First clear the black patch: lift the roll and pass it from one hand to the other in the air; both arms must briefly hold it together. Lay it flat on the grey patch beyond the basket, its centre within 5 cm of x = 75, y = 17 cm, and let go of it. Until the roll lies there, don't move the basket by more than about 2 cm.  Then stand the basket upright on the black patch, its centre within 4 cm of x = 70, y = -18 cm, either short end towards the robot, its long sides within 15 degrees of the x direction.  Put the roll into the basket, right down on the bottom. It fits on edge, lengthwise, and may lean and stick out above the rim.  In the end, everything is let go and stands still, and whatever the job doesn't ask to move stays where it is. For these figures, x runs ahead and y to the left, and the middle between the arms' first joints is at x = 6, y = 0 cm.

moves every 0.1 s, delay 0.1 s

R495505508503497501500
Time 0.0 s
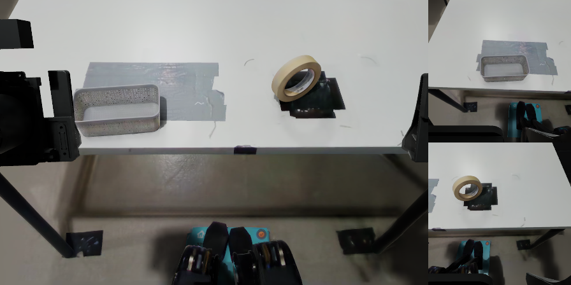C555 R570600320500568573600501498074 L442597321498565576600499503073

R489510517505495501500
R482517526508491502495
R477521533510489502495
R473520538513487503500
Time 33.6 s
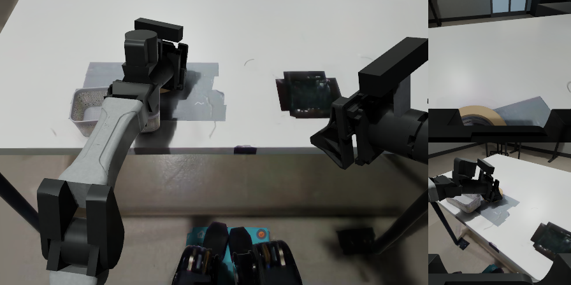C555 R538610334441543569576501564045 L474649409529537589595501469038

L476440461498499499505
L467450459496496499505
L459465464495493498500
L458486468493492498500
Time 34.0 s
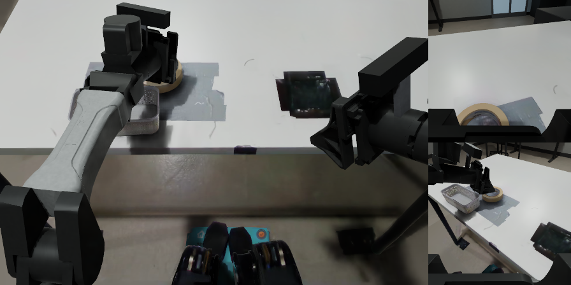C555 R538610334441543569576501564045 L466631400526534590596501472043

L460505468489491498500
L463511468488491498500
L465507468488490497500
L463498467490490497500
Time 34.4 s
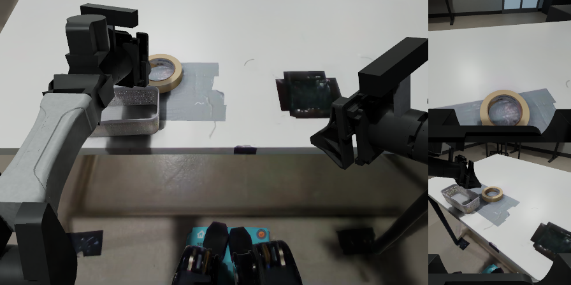C555 R538610334441543569576501564045 L454633392520542589598498479043

L461491467492489497500
L460490467492488497500
L459493466492488497500
L461497466491488497500
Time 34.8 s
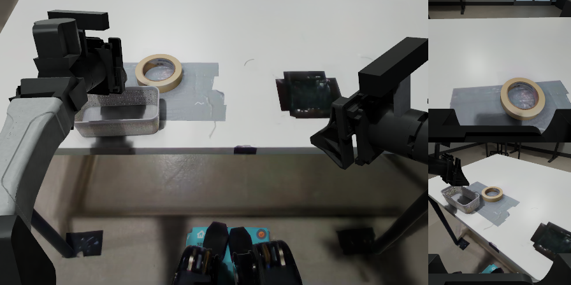C555 R538610334441543569576501564045 L442630385511546588599496489043

L464501466490489497500
L474502473491491497500
L479502476492492497500
L483502477492493497500
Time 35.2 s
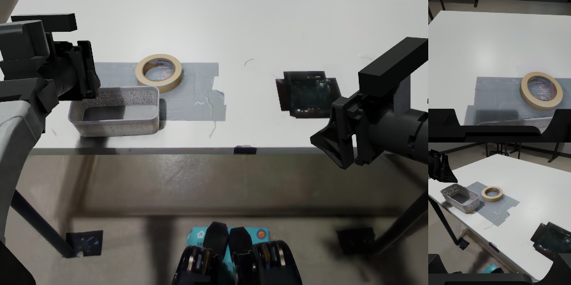C555 R538610334441543569576501564045 L431629379504550587600495498043

L484501477493494498500
L485499478494494498500
L486498479495494498500
L488498482495495498500
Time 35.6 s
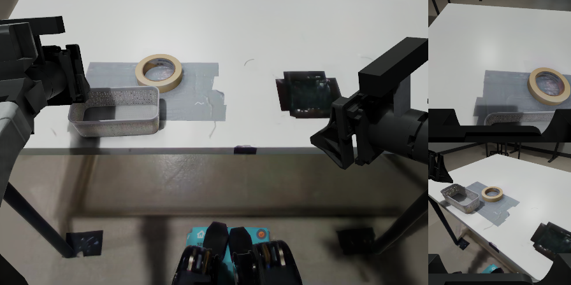C555 R538610334441543569576501564045 L427629376501553585600494502043

L490499483495495498500
L491500484495495498500
L491498484495495498500
L492497484496496498500
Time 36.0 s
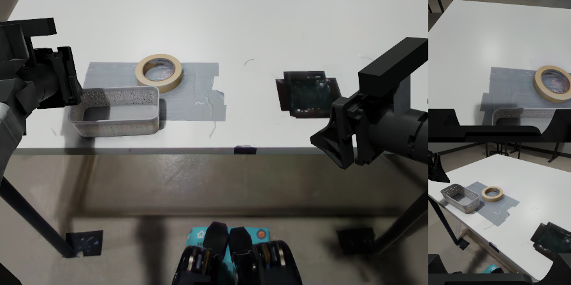C555 R538610334441543569576501564045 L424630374500555584600494504043

L494496486497496498500
L496494487498497498500
L498495488498497498500
L499497489497497498500
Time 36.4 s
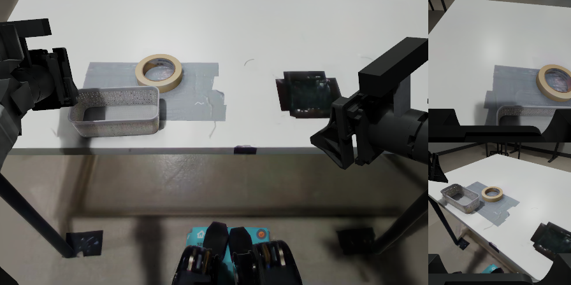C555 R538610334441543569576501564045 L423629373499555584600494505043

L499498489497497498500
L499499490497497498500
L499498490497497498500
L499498490497498498500
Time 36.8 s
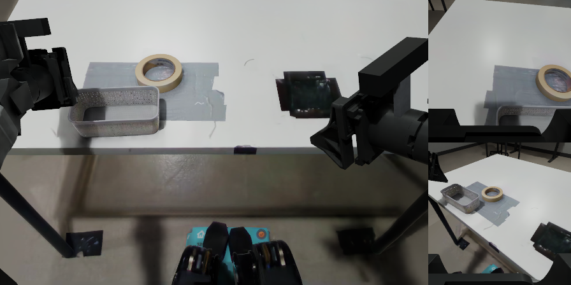C555 R538610334441543569576501564045 L423630373499555583600494505043

L499498490497498498500
L499498491498498498500
L498497491498497498500
L498497491498497498500
L498497491498497498500
L498497491498498498500
L498497491498498498500
L499497492498498499500
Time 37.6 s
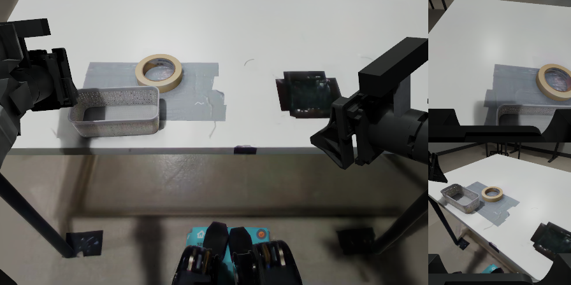C555 R538610334441543569576501564045 L423630372499556583600494506043

L500497493
L500497493
L500497493
L500497493
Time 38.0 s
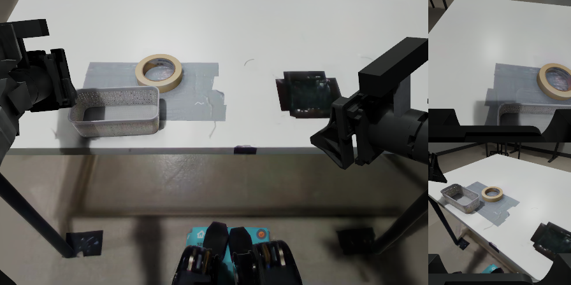C555 R538610334441543569576501564045 L423630372498556583600494506043

L501496494
L501496494
L500497493
L500496494
L501497494
L500501497
L499506500499500499500
L498516506499501499500
L497523511499502499500
L497525511
L498531511497502499500
L500532510497502499500
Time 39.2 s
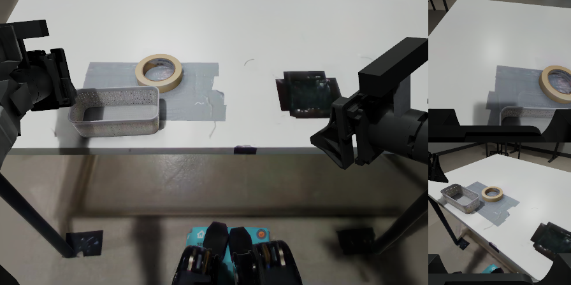C555 R538610334441543569576501564045 L421632374498555583600494506043

L501530509498502499500
L501525507498502499500
L502522507498502499500
L502520507
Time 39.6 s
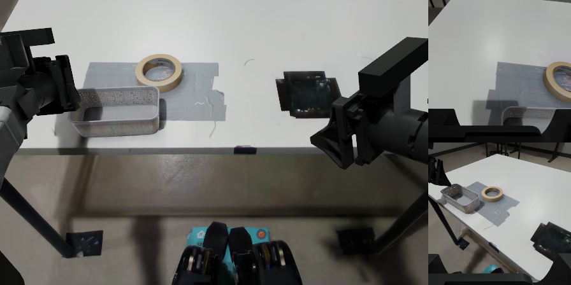C555 R538610334441543569576501564045 L421637376498556583600494506043

L502521507
L502523507498502499500
L502524506497502499500
L503524505497502499500
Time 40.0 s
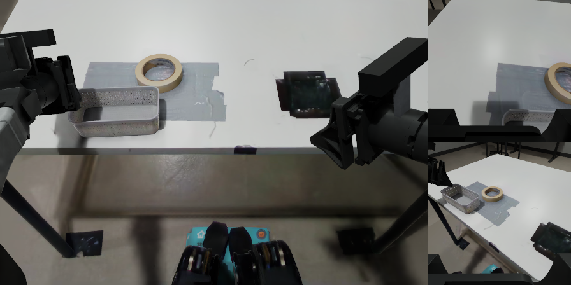C555 R538610334441543569576501564045 L421638378498555584600494506043

L503521503497502498500
L503518502497502498500
L503516502498502499500
L503516502497501499500
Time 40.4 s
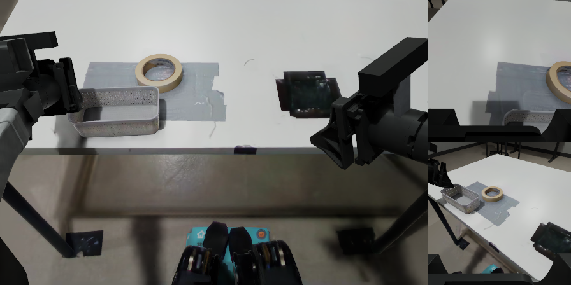C555 R538610334441543569576501564045 L421640378499555583600494506043

L503516502497501499500
L503516501497501499500
L502516501497501499500
L502516501497501499500
L502516501497501499500
L502516501497501499500
L502516501497501499500
L502515500497501499500
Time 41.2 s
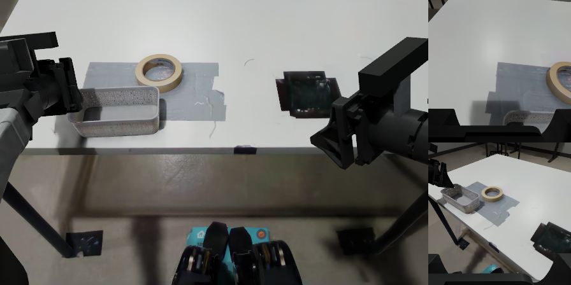C555 R538610334441543569576501564045 L421641379499555583600494506043

L502511500
L501505499
hold
hold
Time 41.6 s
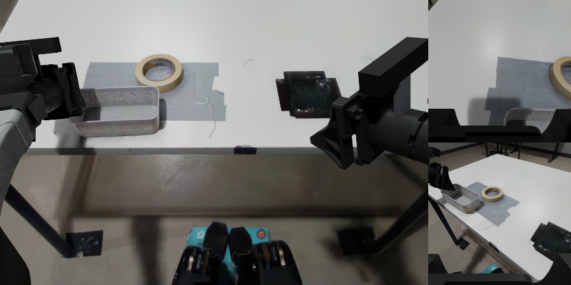C555 R538610334441543569576501564045 L421644379499557582600493506043

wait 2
L501500500500501499460
L501500500500501500460
L501500500500500500470
L501500500500500500491
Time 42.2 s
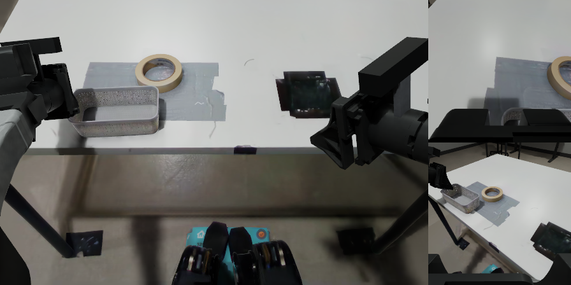C555 R538610334441543569576501564045 L421644379501557582600493504002

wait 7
L499492498
L499484496
L502469494
L505455492500501500497
L505450492
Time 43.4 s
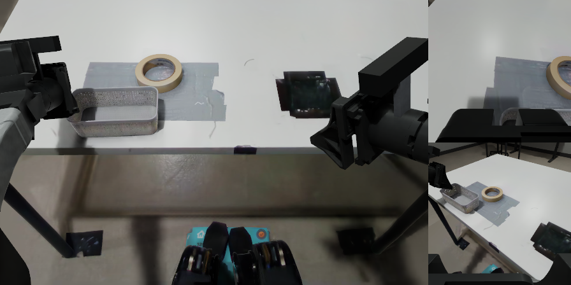C555 R538610334441543569576501564045 L422641378501558581600492505002

R498500503500499500500 L517453494503505501498
R497500506501498500500 L531460494504508501498
R496499508 L541463494504511501498
R492499515502497500500 L550463497507514501498
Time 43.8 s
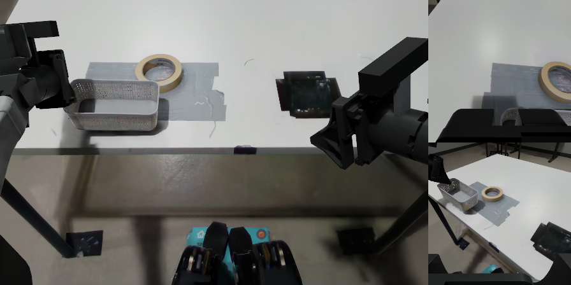C555 R538611334441543568576501565045 L427636377504559581600494500002

R488498522503495499500 L551461499509515501498
R485496527504494499500 L550460501511515501498
R488493521504495499500 L535465500510511501498
R485492521505494500500 L535469501510511501498
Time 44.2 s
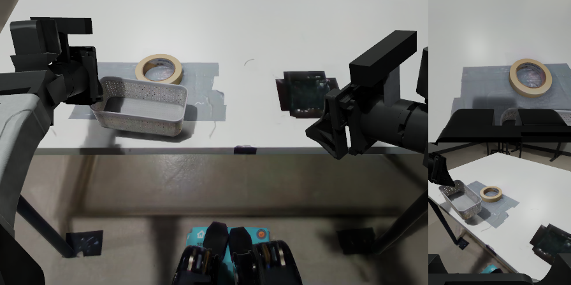C555 R537612340441544567575501566045 L442632378515557581599495486002

R483492522505493500500 L538470502510511501498
R480493528506492500500 L545469503511513501498
R483495522505493500500 L537468503510511500498
R483496521505493499500 L539469503511512500498
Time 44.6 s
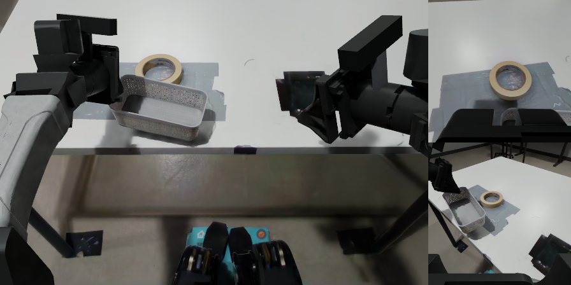C555 R533612347437542566572499569045 L453632379522555581597497475002

R482495522505493499500 L539469503511512500498
R479493528506492499500 L544469504511514500498
R483495521504493500500 L534472503510511500498
R483498520503493500505 L539472504510512499498
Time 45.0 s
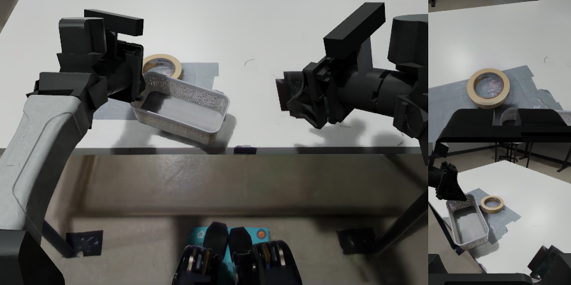C555 R530611354435540564569496573045 L464630379531552580594499465002

R483498521503493499505 L541472506510513499498
R481497524504492499500 L543473508510513500498
R483500517502493499500 L537475508510511499498
R484504512501493499500 L534479507508510499498
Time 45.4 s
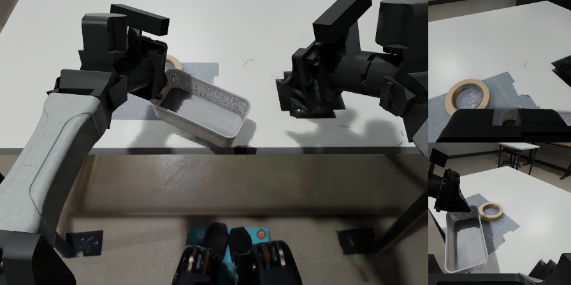C555 R527609361432537563565492575050 L475627379539548579589502454002

R485505510500494499500 L528482506507509499498
R486504511500494499500 L525483508507508499498
R486504510500495499500 L522483506506507499498
R488505507499495499500 L521482505506507499498
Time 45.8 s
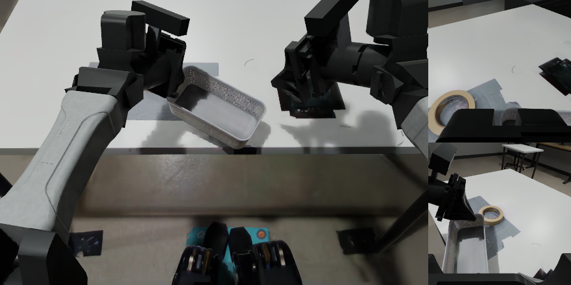C555 R525609365430536562563490577050 L481627380544547577586503449002

R489506505499496499500 L519481504506506499498
R489506504499496499500 L517482503506505499498
R489506504499496499500 L516483503505505499498
R488505505499496499500 L516484504505505499498
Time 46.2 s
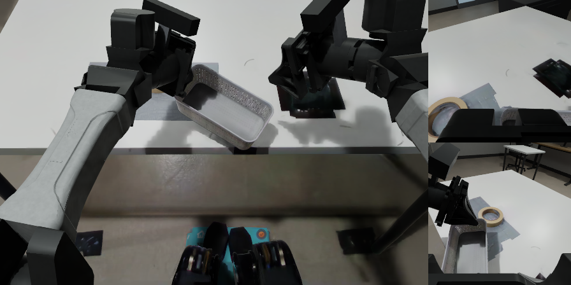C555 R524609367429536561562490578050 L485626381547545576584505446002

R489505505499496500500 L516483504505505499498
R490506503498496500500 L513485502504504499498
R491507501498497500500 L510485501504503498498
R492506500498497499500 L508486501503503498498
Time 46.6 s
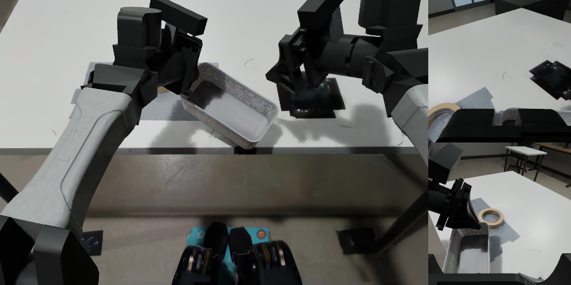C555 R523609368428536560561489579050 L488626381549544575582506444002

R492506499498497499500 L506486501503502498498
R492506500498497499500 L506486501503502498498
R492506500 L506486502503502498498
R492507500 L506486502503502498498
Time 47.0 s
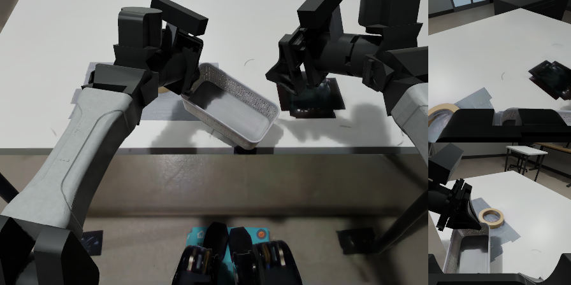C555 R523608368428536560560489579050 L488626381549544575582506443002

R492507500 L506486502503502498498
R492507500 L505486501503502498498
R492507500 L505486501503502498498
R492507500 L505487501503502499498
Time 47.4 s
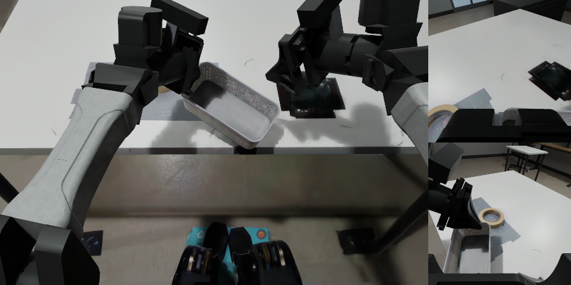C555 R523608368428536559560489579050 L488625381550544575582506443002

R492507500 L504489501503501499498
R492507500 L504489501
R492507500 L504490500
R492507500 L504490500
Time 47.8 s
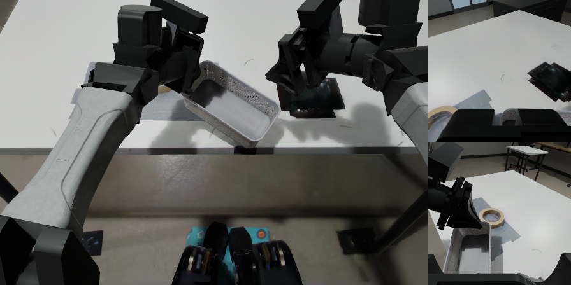C555 R523609368428536559560489579050 L488625382550543575582506443002

R492507500 L504490500
R492507500 L504490500
R493506500 L504490500
R496504500 L503490500
L503491501
R500498500 L501491501
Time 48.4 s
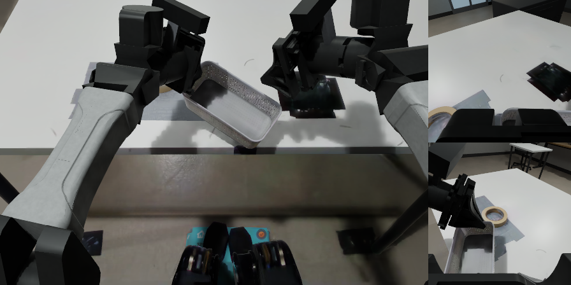C555 R521611368427538557558491581050 L489625381550543575582506442002

R500497500 L501491501
R500498500 L501491501
L501491501
L501491501
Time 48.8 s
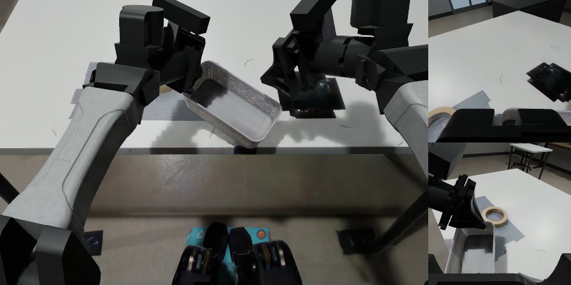C555 R521610368427538557558490581050 L489624381550543575582506442002

R496504502 L501491501
R492509505501499501500 L501491501
R484519509 L501491501
R480527513500498501500 L501492501
R482529513 L501494500
R486529512 L500496500
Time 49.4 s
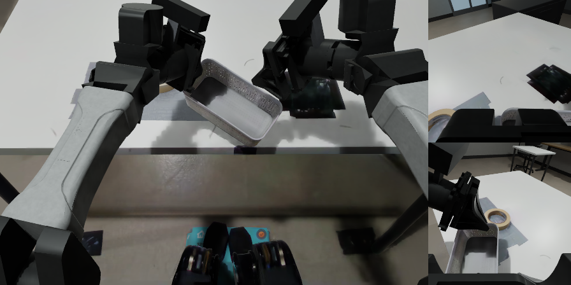C555 R515615370425537555555490583050 L489623382550542576581506442002

R491523510 L500496500
R494517509 L500497499
R496512509502502501500 L500497499
R497513509 L500497500
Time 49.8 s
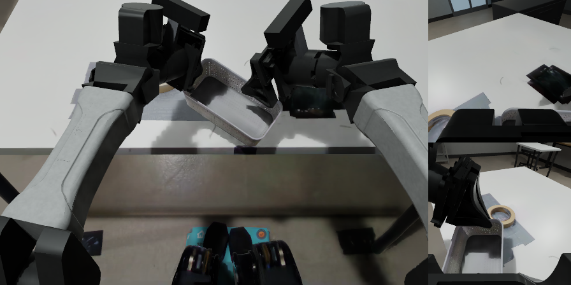C555 R512620371424537554554490583050 L489623382550542576581506442002

R498515508 L500497499
R497516508 L500497499
R497517507 L500497499
R497517507 L500497499
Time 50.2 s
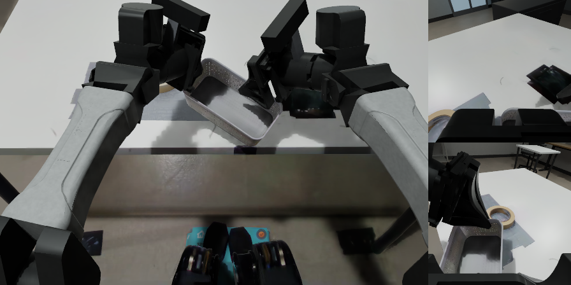C555 R511622373424536554554489583050 L489623382550542576581506442002

R498517506 L500497499
R499514505499503500500 L500497499
R500511504499503500500 L500497499
R501509504 L500497499
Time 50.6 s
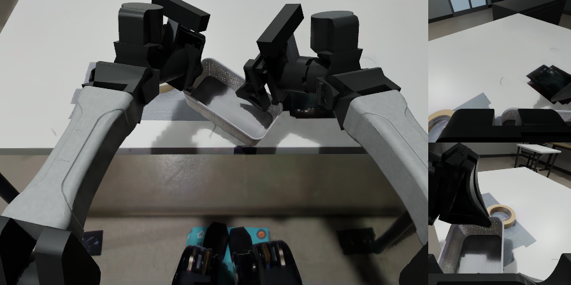C555 R510625373424536554554489583050 L489623382550542576581506442002

R501508504 L500497499
R501509504 L500497499
R501509503 L500497499
R501509503 L500497499
R501509503 L500497499
R501509503 L500498499
R501509503 L500498500
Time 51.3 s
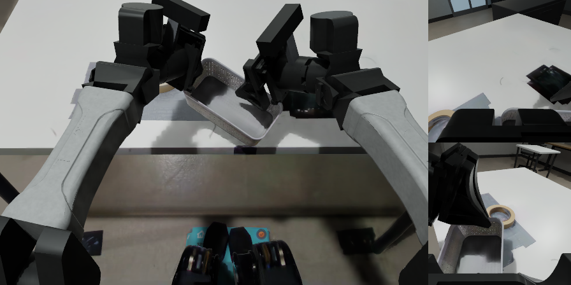C555 R510625374424536555555489583050 L489623382551542576581506442002

R501508502 L499498499
R501507502 L499498499
R501506502 L499498499
R501506502 L499498500
R501506502 L499498500
R501506502 L499497500
R501506502 L499498500
R501506501 L499498500
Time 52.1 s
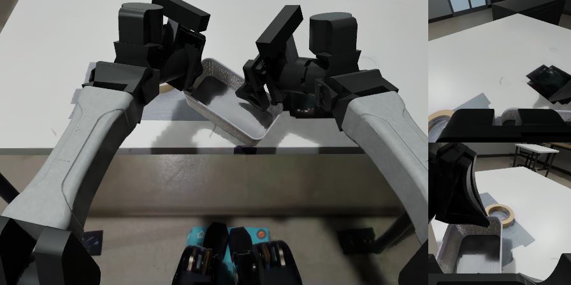C555 R511625374425536555556490582050 L489623382551542576581506442002

R500505501 L499498500
R500502500 L499498500
L499498500
L499498500
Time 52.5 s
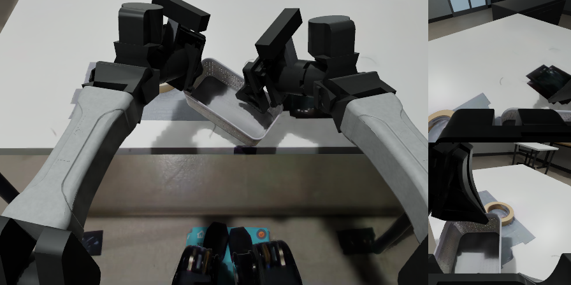C555 R511627374425537555556490582050 L489623382551542576581506442002

L499498500
L499498500
L500498500
R500499500500500500460 L499498500
R500498500500500500460 L499498500
R500498500500500500463 L499498500
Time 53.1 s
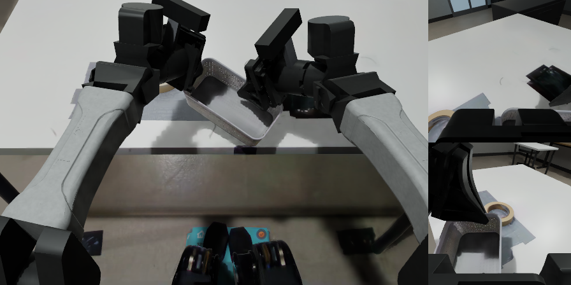C555 R511627374425537556556490582015 L489623382551542576581506442002

R500498500500500500485 L499498500
R499498499 L499498500
R499498499 L499498500
R499498499 L499498500
R499498499 L500498500
R500498499 L499498500
R499498499 L499498500
R499498499 L499498500
R499498499 L500498500
R499498499 L500498500
R500498499 L499498500500500500540
L500498500500500500540
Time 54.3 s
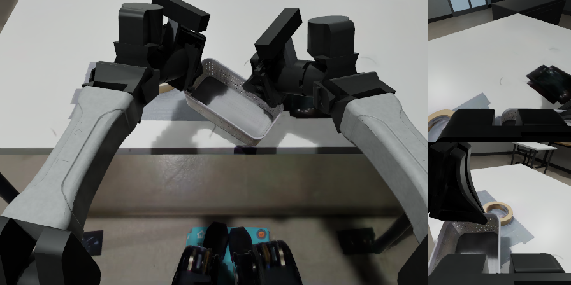C555 R511627374426537556557490582001 L489623382551542575581506442009

R500498499 L499498500500500500535
R500496500 L499501499499500500513
R500495501 L499503499
R500495501 L499503499
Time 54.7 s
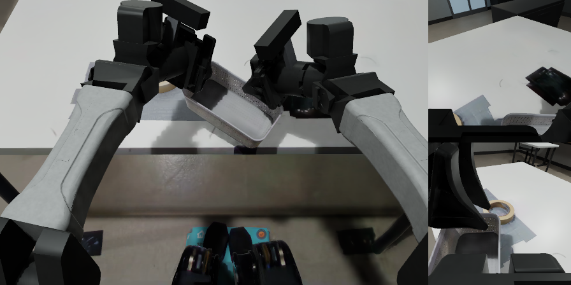C555 R511628374426538555557491582001 L490622382551540576581506442043

R500494501 L498503499
R500494501 L498504499
R500494501 L498505499
R500494501 L498504499
R500494501 L498505499
R500494501 L496497497
R500494501 L495489494
R500495501 L492476490
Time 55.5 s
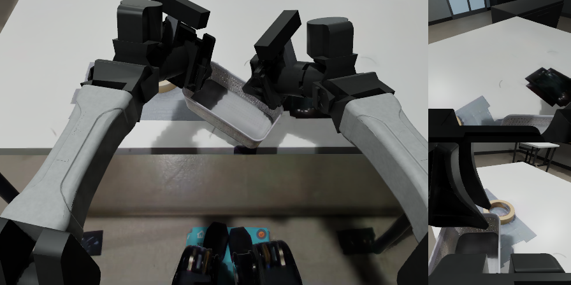C555 R511628374426538555556492582001 L490620382552539576581507441043

R500495501 L490469485
R500495501 L490474484496499501500
R500495501 L477484486495493501506
R500495501 L464495489494486500506
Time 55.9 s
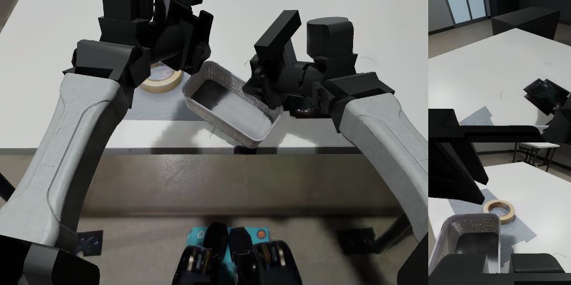C555 R511628374426538555556492582001 L489605379552534578581509442045

R500495501 L466508493493486501505
R506495504501503501499 L459518498493481500507
R512495506500507501499 L455526504493478499507
R525496510499514502499 L453536509494474498509
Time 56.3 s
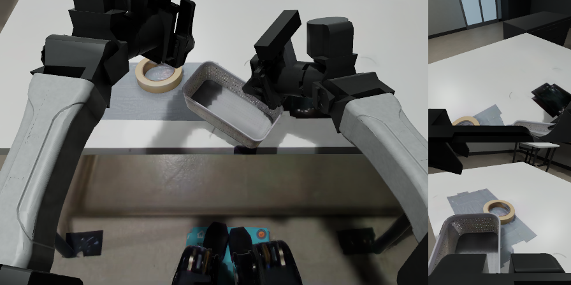C555 R511628374426538555557492582001 L479602377543535584588507452056

R536496513498521502499 L450538515497471498500
R544497515497524502499 L456541519499472498505
R549493515497526502499 L462542521501473498500
R543484513500523502499 L469536520502477498500
